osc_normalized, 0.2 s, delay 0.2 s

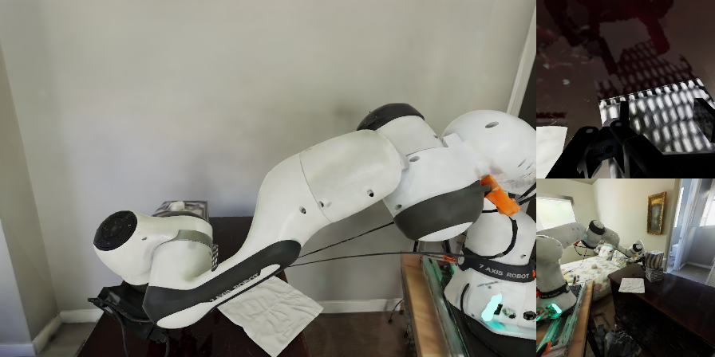R 702 233 38, 19 -54 -82, 97 0 22, 62. Camera 294 672 513, 34 -90 -27, -93 -36 4

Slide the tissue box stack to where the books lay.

[-0.003, -0.119, -0.001, 0.001, -0.005, -0.081, -0.41]
